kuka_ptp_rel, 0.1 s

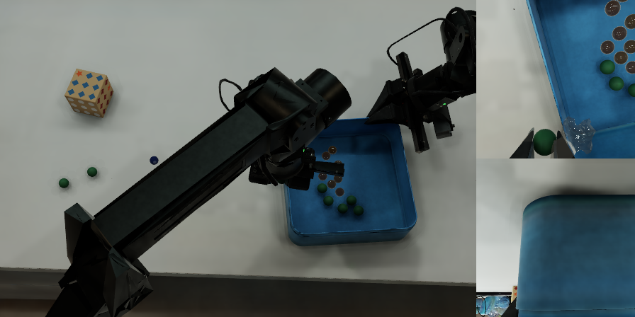R joints -1 137 118 -73 -41 84, 458 -193 56, -5 66 -75, -100 -7 1, 3. L joints -47 139 138 -84 -3 -37, 336 -42 97, 7 -4 -100, -18 -98 3, 15. Camera 26 0 872, 40 3 -91, 2 -100 -2

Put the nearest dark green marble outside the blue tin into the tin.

R: GRIP(0.2)
L: PTP_REL {A1 -1.07, A2 3.31, A3 4.94, A4 -1.51, A5 0.00, A6 -0.96}
L: GRIP(0.0)
